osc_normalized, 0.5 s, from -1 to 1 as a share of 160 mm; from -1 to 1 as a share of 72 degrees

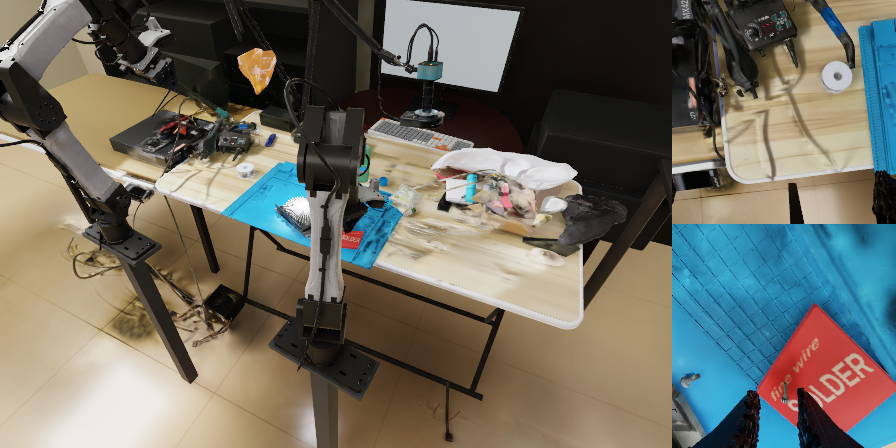R 323 -171 31, 2 1 -100, -52 -85 -2, 21. L 276 349 317, 49 0 -87, -2 -100 -1, 94. Camera -328 -538 702, 64 39 -66, 52 -85 0

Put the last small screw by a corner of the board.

[0.005, -0.003, -0.002, -0.004, 0.001, 0.000, 0.57, 0.000, 0.000, 0.000, 0.000, 0.000, 0.000, -0.99]
